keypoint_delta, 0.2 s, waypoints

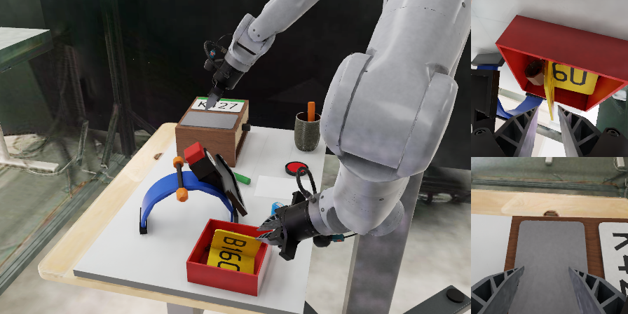R -79 508 1209, -52 85 9, 18 0 98, 45. L 45 569 696, -68 59 43, -27 34 -90, 20. Camera 680, 0 49 87, 100 0 0

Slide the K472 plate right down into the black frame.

R500500500 L518479489501505493502502502
